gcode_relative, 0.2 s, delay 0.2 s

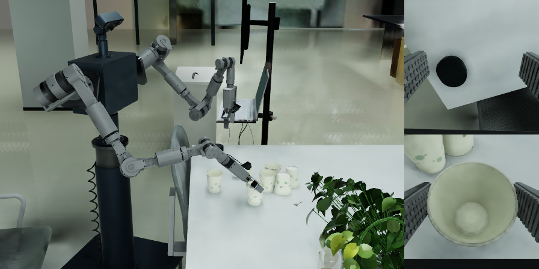R 625 2 75, 51 50 -70, 71 -70 1, 71. L 379 429 170, -1 0 -100, -3 -100 0, 81. Camera 980 -1613 899, -32 88 -34, 94 34 0

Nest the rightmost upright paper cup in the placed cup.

T1 G91 G1 X-8.3 Y4.5 Z33.5 A-0.3 B0.1 C2.2 S71.0
